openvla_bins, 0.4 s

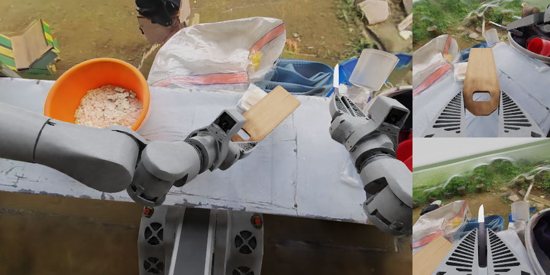R 352 -100 648, 14 -61 78, 96 27 4, 15. L 96 -9 652, 51 -18 84, 69 68 -27, 75. Camera 767, -4 -35 -94

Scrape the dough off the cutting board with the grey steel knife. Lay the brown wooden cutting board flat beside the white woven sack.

172 131 133 129 153 129 0 171 141 138 133 132 123 82
